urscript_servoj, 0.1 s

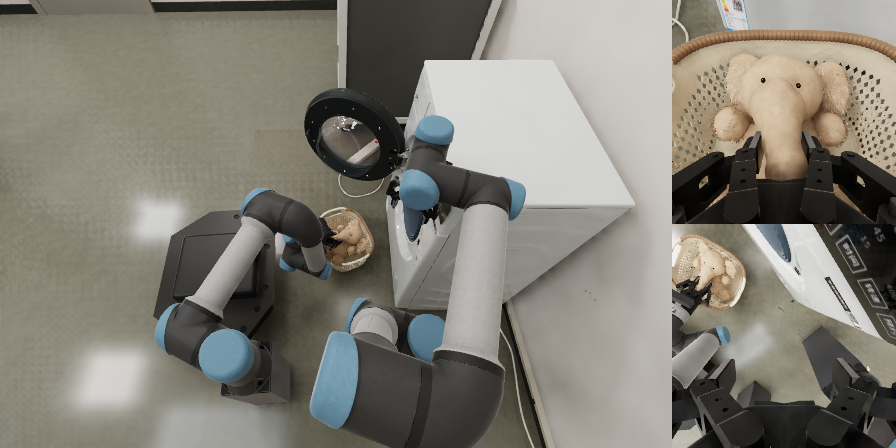R joints -203 -117 117 -88 -90 18, 319 -242 747, -4 1 -100, -66 -75 2, 85. L joints -209 -2 88 -215 -118 31, 592 -59 141, 25 -69 -68, -94 -34 0, 33. Camera -167 -11 1503, 52 -3 -85, -7 -100 -1
servoj([-3.5435, -2.0391, 2.0448, -1.5352, -1.5766, 0.3135]) # right
rq_move(0) # right
servoj([-3.6482, -0.0358, 1.5360, -3.7524, -2.0681, 0.5351]) # left
rq_move(156) # left

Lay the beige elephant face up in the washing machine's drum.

servoj([-3.6488, -0.0773, 1.5757, -3.7506, -2.0674, 0.5342]) # left
rq_move(255) # left
